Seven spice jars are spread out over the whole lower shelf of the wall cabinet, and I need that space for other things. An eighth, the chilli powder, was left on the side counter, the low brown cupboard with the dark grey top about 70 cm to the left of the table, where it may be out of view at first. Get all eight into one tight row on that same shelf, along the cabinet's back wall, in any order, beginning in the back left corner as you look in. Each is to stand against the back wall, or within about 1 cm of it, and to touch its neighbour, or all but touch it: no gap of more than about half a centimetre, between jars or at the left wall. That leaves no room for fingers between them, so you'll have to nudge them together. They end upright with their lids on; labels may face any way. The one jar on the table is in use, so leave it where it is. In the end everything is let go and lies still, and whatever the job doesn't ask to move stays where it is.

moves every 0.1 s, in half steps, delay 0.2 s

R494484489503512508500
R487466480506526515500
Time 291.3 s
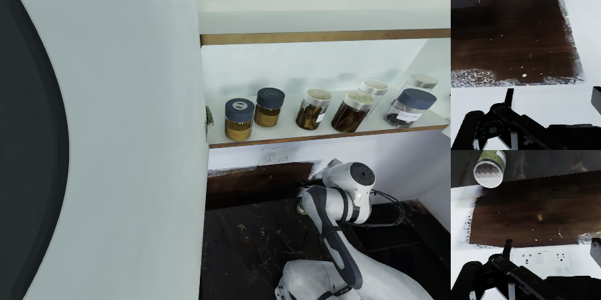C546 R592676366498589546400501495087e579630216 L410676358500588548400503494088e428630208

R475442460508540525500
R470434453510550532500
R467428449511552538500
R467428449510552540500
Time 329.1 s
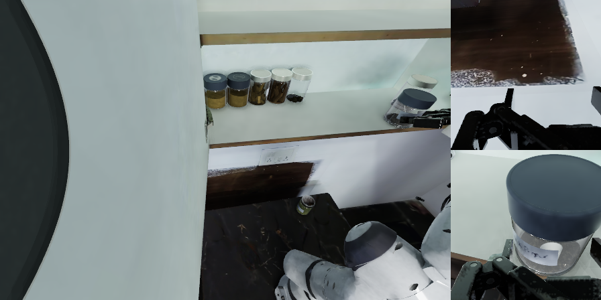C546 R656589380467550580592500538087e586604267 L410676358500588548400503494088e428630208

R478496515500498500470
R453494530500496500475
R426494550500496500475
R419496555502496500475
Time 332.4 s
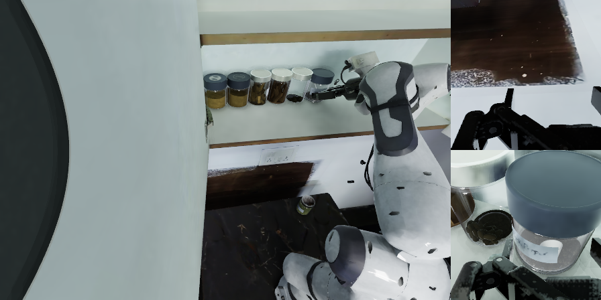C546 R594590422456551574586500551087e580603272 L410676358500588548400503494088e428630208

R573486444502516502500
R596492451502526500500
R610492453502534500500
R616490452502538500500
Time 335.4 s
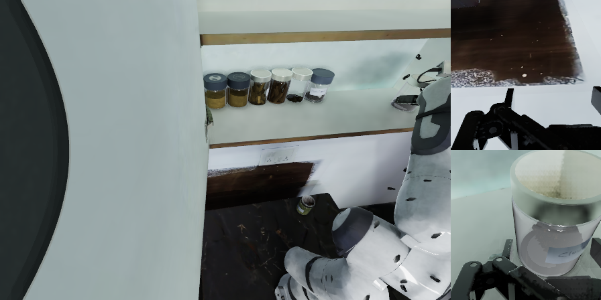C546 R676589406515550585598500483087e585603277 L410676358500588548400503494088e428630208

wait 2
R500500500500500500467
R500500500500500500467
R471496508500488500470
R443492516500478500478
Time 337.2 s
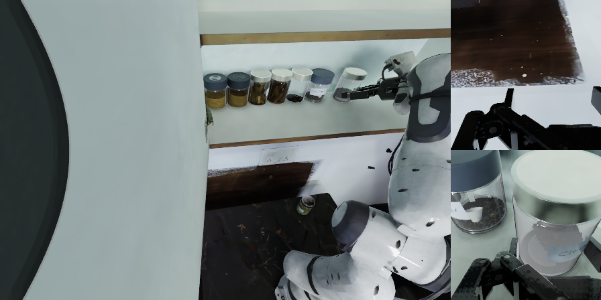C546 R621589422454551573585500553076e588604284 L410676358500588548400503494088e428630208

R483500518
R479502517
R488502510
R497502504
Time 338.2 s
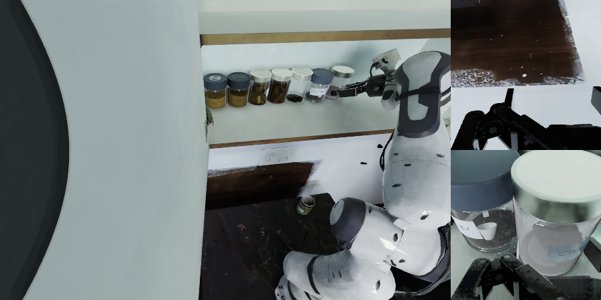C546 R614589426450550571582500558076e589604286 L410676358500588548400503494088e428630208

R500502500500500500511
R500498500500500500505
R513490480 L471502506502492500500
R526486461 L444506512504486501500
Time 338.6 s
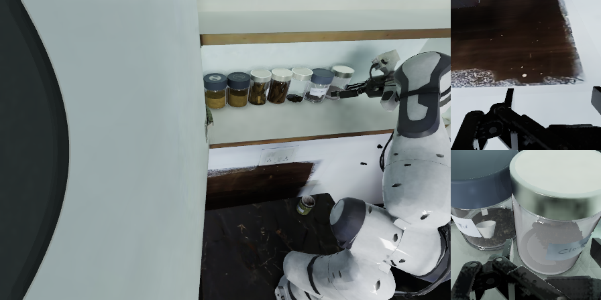C546 R614590426450550571582500558087e589604286 L410676358500588548400503494088e428630209

R530480432 L401510514506476503500
R522476416 L383512515506470503500
R508476400 L364512505507466505500
R500476391 L361512498507466505500
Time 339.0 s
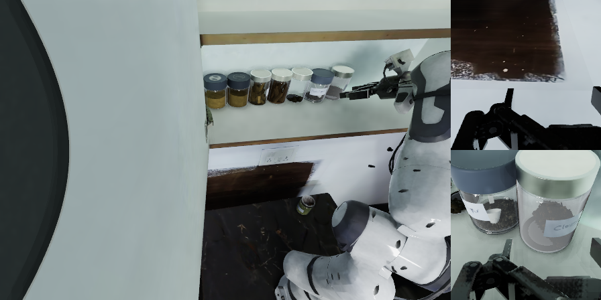C546 R619588419450550571582500557087e588604283 L400677359495587550401504484088e431628211

R494478388 L361512484507466505500
R496480388 L362512478505464505500
R499482397 L365512466505464505500
R500482405 L367512459505464505500
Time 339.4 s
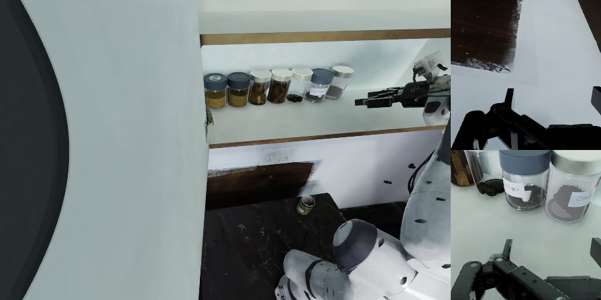C546 R619582394450550571582500557087e582604269 L368679357478583551410502456088e438620220

R500488433 L371512445505462507500
R499492453 L373510439503462507500
R498498484 L380510432503460507500
R501498496 L381510426503460507500
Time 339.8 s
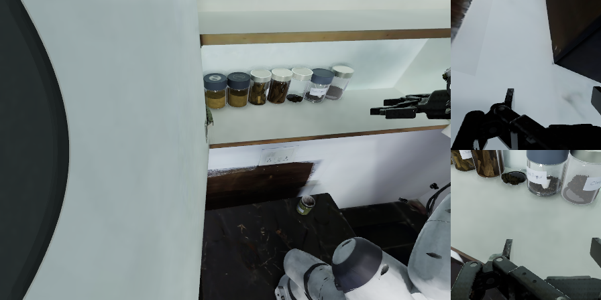C546 R619578377450550571582500558087e578605260 L341682347461580546425502433088e441614231

L396510424501462508500
L411508431501464506500
L439504449499472504500
L455502461499482504500
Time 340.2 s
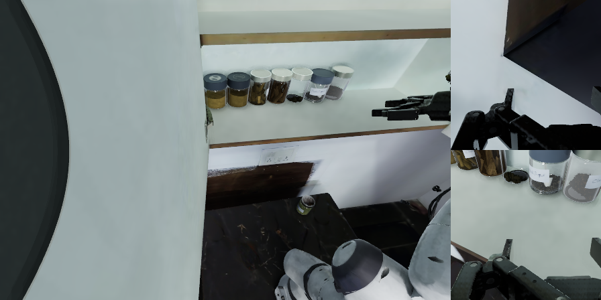C546 R619578375450550571582500558087e578605259 L318684331447577534447501415088e442609242

L480502485500492502500
L493502495
hold
hold
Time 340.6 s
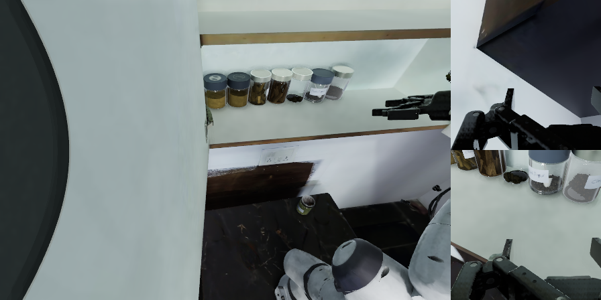C546 R619578376450550571582500558087e578605259 L310684325442576528457500410088e441607248

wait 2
L485514480500494500500
L470528459500490500500
L447548434500486502500
L440558423500482502500
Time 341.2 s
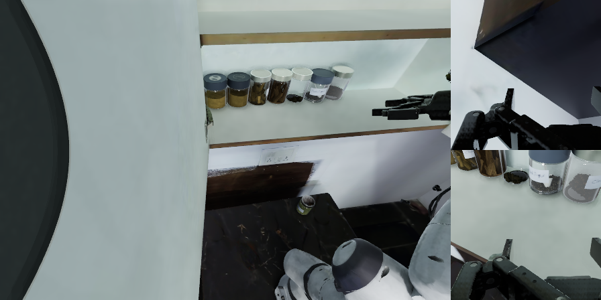C546 R619578376450550571582500558087e578605259 L309686322441577526460500409088e440606250

L434564414500480502500
L433562416500480500500
L431560415500480500500
L429560415500480502500
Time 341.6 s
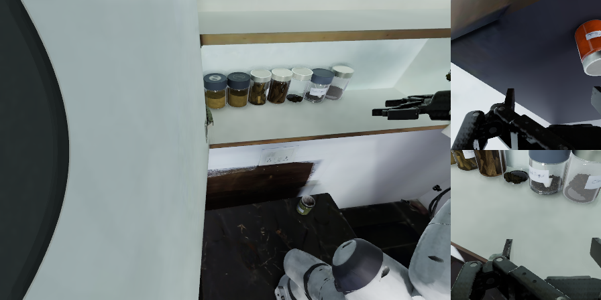C546 R619578376450550571582500558087e578605259 L297698305438577518472500404088e431604258

L434558422502482502500
L438556424500482502500
L453538445500488500500
L465526463500492500500
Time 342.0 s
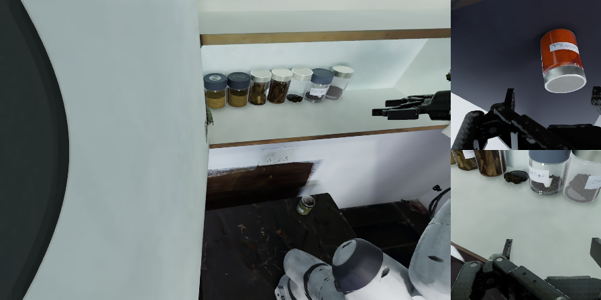C546 R619578376450550571582500558087e578605259 L284711287436577509487500401088e415605266

L484510486
L495502495
hold
hold
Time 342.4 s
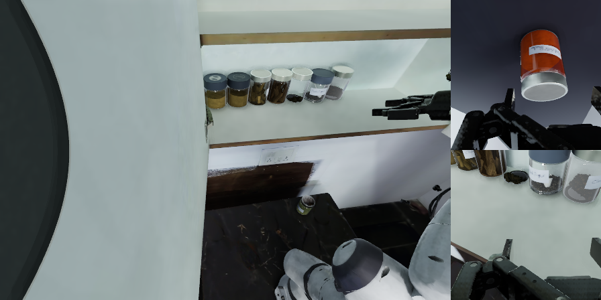C546 R619578376450550571582500558087e578605259 L278716281436577504493499400088e407606270

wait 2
L482518499500500500500
L464536499
L445552500
L441554504
L447546506
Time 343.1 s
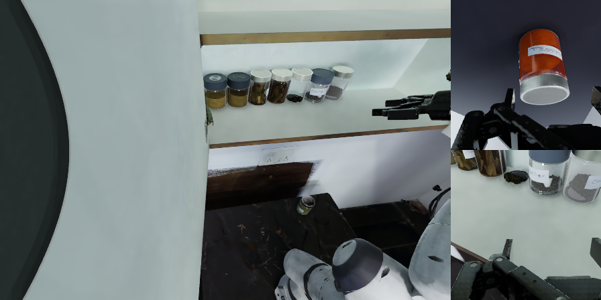C546 R619578376450550571582500558087e578605259 L276719281436576503493499400088e403608271

L454544510
L461536504
L464530501
L467524503
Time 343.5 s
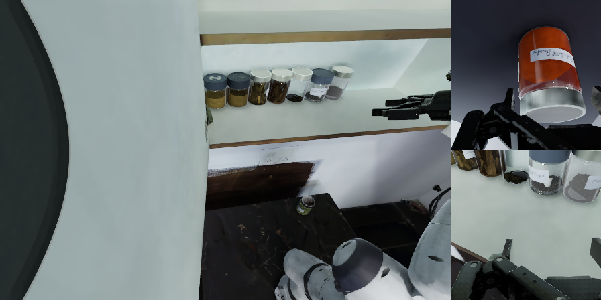C546 R619578376450550571582500558087e578605259 L264730281436577504493499400088e388615273

L469524504
L481514503
L492506501
hold
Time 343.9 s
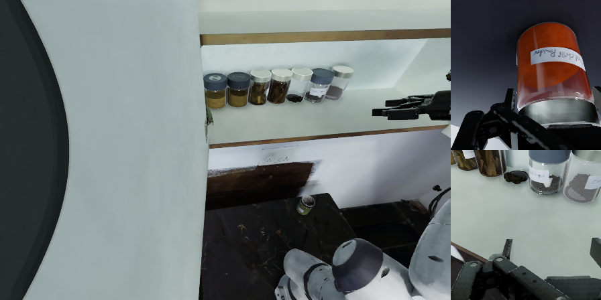C546 R619578376450550571582500558087e578605259 L259735282436577504493499400088e381619274

hold
hold
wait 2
L502500500500500500467
L500500500500500500467
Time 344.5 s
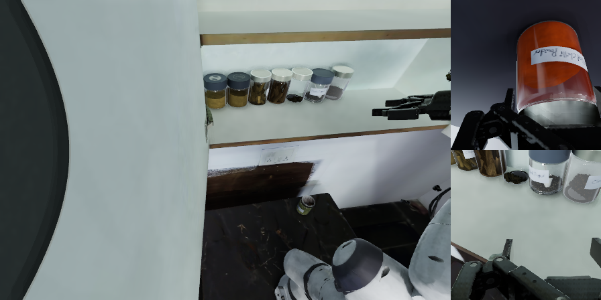C546 R619578376450550571582500558087e578605259 L258735282436576504493499400088e380620274

L502482500500500500470
L504464501500500500475
L506442499500500500475
L507438497500500500475
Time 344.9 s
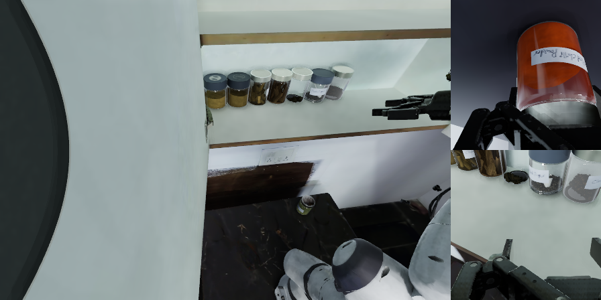C546 R619578376450550571582500558087e578605259 L258734282435576504493500400081e382619273

L506452499
L504468501
L502486502
L500494500
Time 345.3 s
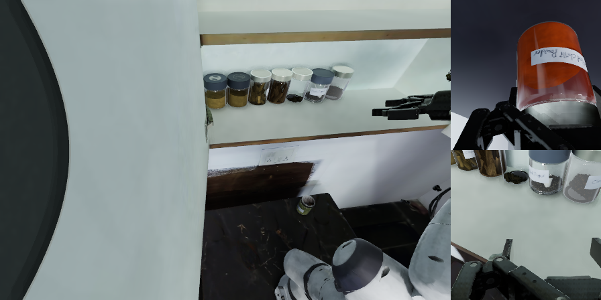C546 R619578376450550571582500558087e578605259 L259723282435576504493500400081e389614270

hold
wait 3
R496500483500498500500 L510496528500504500490
R493500467500494500500 L525494554500510500490
R488500442500492500500 L545494593500516500490
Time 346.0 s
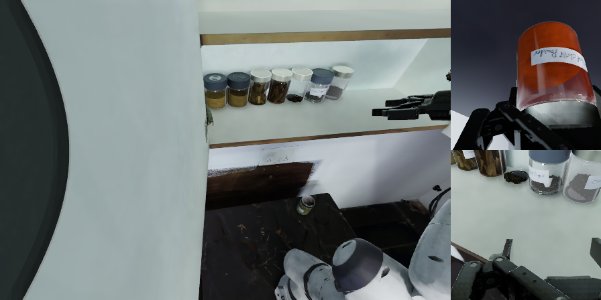C546 R619578375450550571582500558087e578605259 L259722282435576505492500400081e390613270

R485502433500492500500 L555492607500518500490
R481504424500490498500 L565490621500520500490
R479506418500490498500 L571488621500520500490
R467514420500488500500 L580486615500520500490
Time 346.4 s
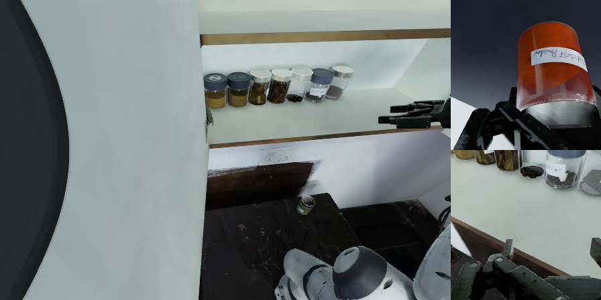C546 R617577364446550568578500562087e576607254 L268720302436576512480499402081e395611274

R454522425500486500500 L585484613500522500490
R437536448500486500500 L590482608500522500490
R430544466500488500500 L593482600500520500490
R421552487500490500500 L599482597500520500490
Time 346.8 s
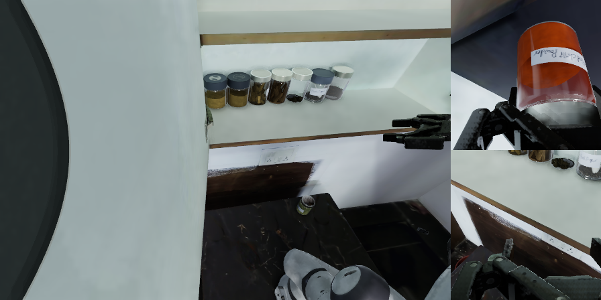C546 R609580348440550562572500570087e572610246 L285717328440576523464499407081e405608278

R422554497502492498500 L602480593500520502490
R421554501502492498500 L607478588500520502490
R419554500502492500500 L611478585500522500490
R421552499500492500500 L618478576498524498490
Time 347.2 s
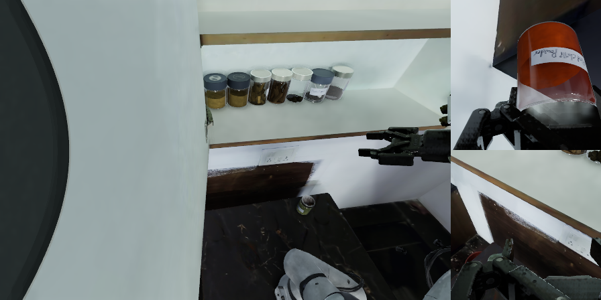C546 R593589344434550557565500576087e564616237 L306713349444576533449499414081e414605275

R421552499500492500500 L623478570498526498490
R421552501502492498500e471540461 L626474563500526500490
R421554503502492500500e473542462 L625472558500528500490
R419554500502492500500 L630472549500530500490
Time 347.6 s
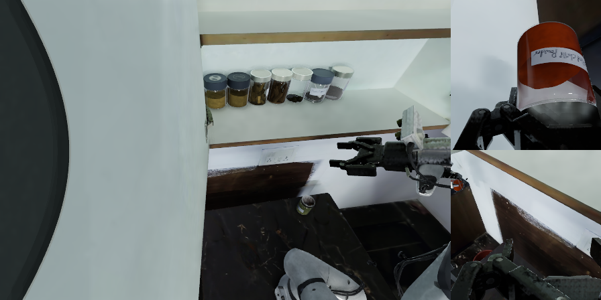C546 R576600344430550551560500580087e557623230 L331708366451576543433499425081e423604268

R421552499500492500500 L633470545500532498490
R421552501500492498500 L634468536500534498490
R421552501500492500500 L635470530498536498490
R423554503502492500500 L639468520500540498490
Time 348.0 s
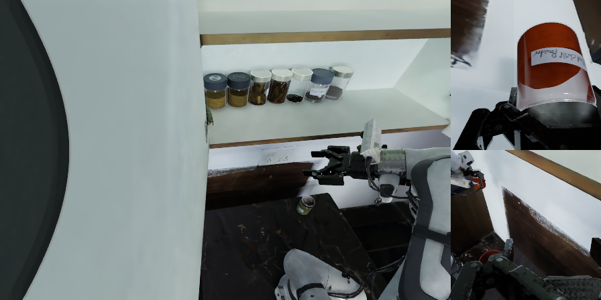C546 R560610343427550546554500584087e553630223 L358701377462576553418499443081e429605256

R425554501502490500500 L639466514500542498490
R427554502502490500500 L639464504500546498490
R431554502502490502500 L639462500498548498490
R433556502502490502500 L639462490498552498490
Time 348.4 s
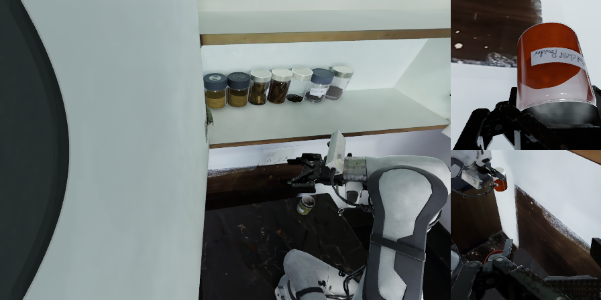C546 R543620342423550540547500588087e549637219 L387694381480576562405499470081e424610238

R433556502502490500500 L638462482498556498490
R435556503502490500500 L638460471500558498490
R437556503502490500500e513518482 L636458465498560498490
R439556503502490502500e517514482 L631456458498562498490
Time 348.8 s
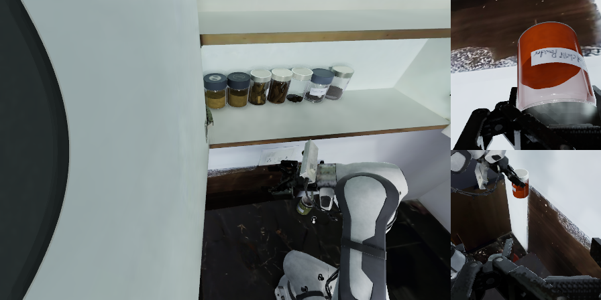C546 R529630342419549534538500592087e548642215 L416686379505576565400498509081e408620224

R439554503502488502500 L628452452498566498490
R443556502502488502500 L623448443498568498490
R445558504500490502500 L620450437498568498490
R445556506502490502500 L615446430498570498490
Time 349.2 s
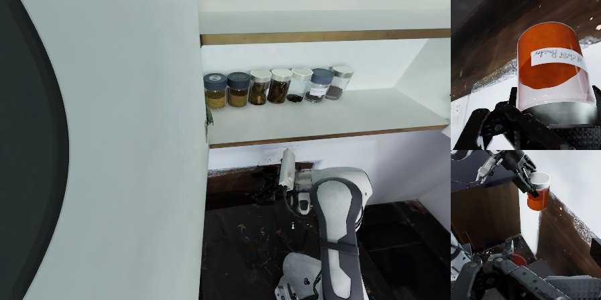C546 R516641341416547526529500596087e551645212 L444677370533576556416498554081e388633223

R443556506502488500500 L614446425498570498490
R451550505502490500500 L600446425496566499490
R457544506500492502500 L587448430498560500490
R469534506500494502500 L562462450498544500490
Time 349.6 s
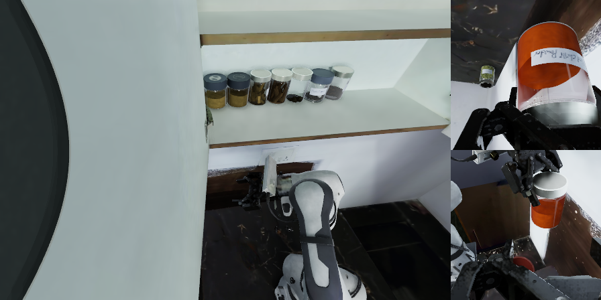C546 R504651341413546518520500598087e552644212 L468666355557576532453499588081e370641234

R477530505 L543474466498530500490
R491516505 L516490486500514500490
R499508504 L505494497
R504506503e506498499
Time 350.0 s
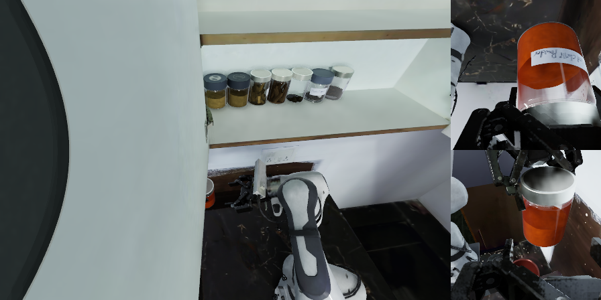C546 R498657341412545514516501599087e553642213 L481659345563576514480499598081e364641248

R504506503
R504506503
R504506503
R505506505
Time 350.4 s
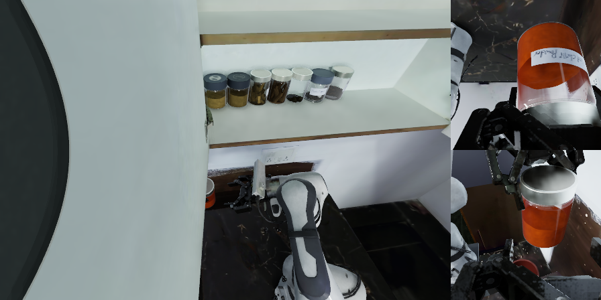C546 R498657341412545514516500599087e554642213 L480659345563576513481499598080e364641248

R505506505
R505506505
R504506503
R504506503
R502506502
R502506502
